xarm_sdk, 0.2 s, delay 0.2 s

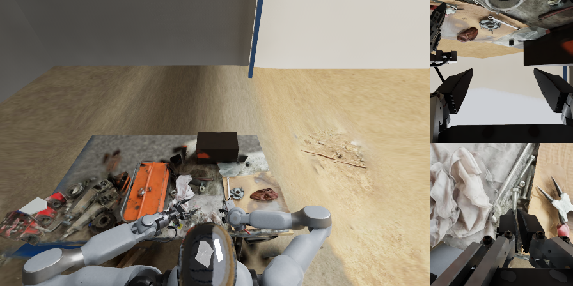R 403 -86 63, 35 12 -93, 32 -95 0, 8. L 417 113 227, 61 -67 -43, 74 67 0, 79. Camera -95 -19 1244, 71 1 -71, 1 -100 0
right.set_servo_cartesian([402.7, -85.9, 62.5, 179.8, -21.9, 18.6])
right.set_gripper_position(67)
left.set_servo_cartesian([416.9, 113.1, 226.8, 180.0, 64.8, 132.3])
left.set_gripper_position(679)

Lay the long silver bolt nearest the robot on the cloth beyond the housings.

right.set_servo_cartesian([402.5, -98.5, 77.7, 178.4, -21.1, 18.1])
right.set_gripper_position(0)
left.set_servo_cartesian([416.7, 112.7, 227.4, 180.0, 64.8, 132.3])
left.set_gripper_position(681)
